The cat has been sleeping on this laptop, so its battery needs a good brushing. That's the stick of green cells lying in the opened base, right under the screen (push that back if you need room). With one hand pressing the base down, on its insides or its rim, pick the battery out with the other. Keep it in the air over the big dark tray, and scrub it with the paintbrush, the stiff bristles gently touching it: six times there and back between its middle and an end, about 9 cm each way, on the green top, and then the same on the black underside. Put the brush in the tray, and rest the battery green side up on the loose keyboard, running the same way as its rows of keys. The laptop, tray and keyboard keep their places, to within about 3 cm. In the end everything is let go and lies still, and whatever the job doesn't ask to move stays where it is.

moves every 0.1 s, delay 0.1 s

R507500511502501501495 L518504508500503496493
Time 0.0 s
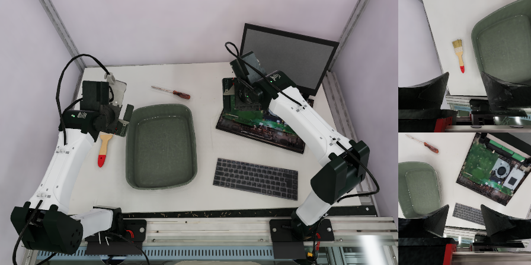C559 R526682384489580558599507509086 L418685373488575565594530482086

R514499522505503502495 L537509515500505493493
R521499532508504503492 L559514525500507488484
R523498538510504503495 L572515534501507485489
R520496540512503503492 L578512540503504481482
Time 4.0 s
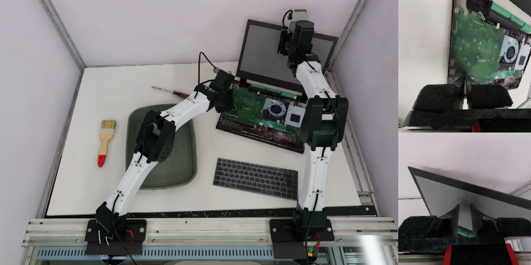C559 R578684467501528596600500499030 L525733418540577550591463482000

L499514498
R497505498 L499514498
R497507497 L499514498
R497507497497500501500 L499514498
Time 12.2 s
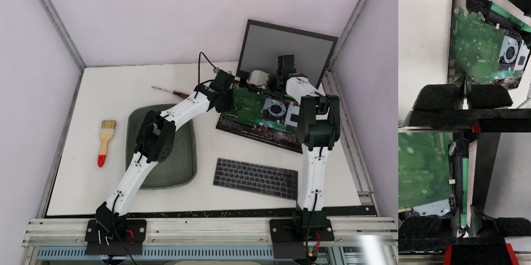C559 R571732440480580556528450582019 L525733418541576550591463482000

R504511501500501499481 L498514498
R504510502500501499481 L498514498
R504510502500501499481 L498514498
R504510502 L499514497
R504510502 L499514498
R504510502 L499514498
R504510501 L498514498
R504510501 L499514498
R504510501 L499513498
R504509501 L499514498
R504509501 L498514498
R504510501 L499514498
R504509501 L499514498
R504509501 L499514498
R504509501 L498514498
R502513500499501500514 L499514498
R500516499498500500507 L499514498
R500518500498500500509 L499514498
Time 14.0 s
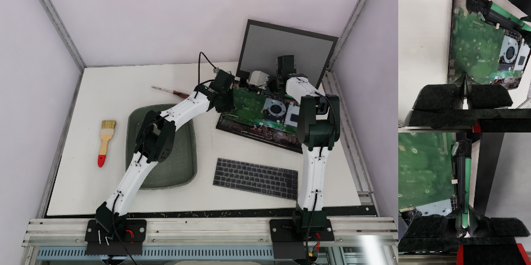C559 R571733441480580557529449581028 L525733418541576550591463482000

R500517497497500500500 L498514498
R500512497 L498514497
R500514498 L498514497
R500515499 L498514497
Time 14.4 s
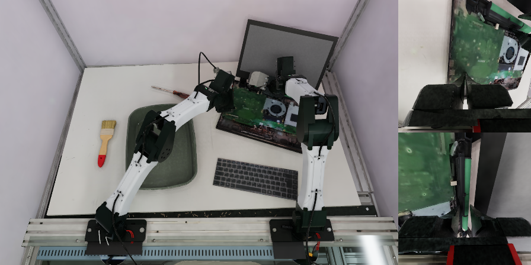C559 R571734442480580557529449581028 L526733418541576550591463482000

R500516501498500500500 L498514497
R500515502 L498514497
R500514503499500500500 L498514497
R500514503 L498514497
R499514503 L498514497
R500514503 L498514498
R500514503 L498514497
R500514503 L498514497
R500514503 L498514497
R500514503 L498514498
R500514503 L498514498
R500513503 L498514497
R500514503 L498514497
R500514503 L498514497
R500514503 L498514498
R500514503 L498514497
R500512501499500500472 L498514497
R499511500499500500472 L498514497
R500507501500500500476 L497514497498500502500
R500504501500500500476 L497514498498500502500
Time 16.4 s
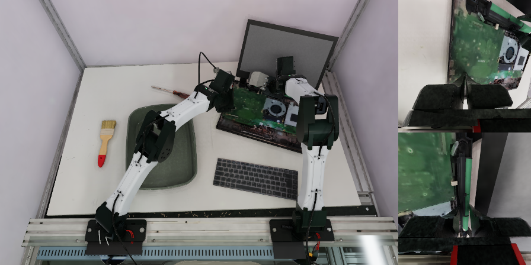C559 R571734441480580557529449581024 L526733418541576551591463482000

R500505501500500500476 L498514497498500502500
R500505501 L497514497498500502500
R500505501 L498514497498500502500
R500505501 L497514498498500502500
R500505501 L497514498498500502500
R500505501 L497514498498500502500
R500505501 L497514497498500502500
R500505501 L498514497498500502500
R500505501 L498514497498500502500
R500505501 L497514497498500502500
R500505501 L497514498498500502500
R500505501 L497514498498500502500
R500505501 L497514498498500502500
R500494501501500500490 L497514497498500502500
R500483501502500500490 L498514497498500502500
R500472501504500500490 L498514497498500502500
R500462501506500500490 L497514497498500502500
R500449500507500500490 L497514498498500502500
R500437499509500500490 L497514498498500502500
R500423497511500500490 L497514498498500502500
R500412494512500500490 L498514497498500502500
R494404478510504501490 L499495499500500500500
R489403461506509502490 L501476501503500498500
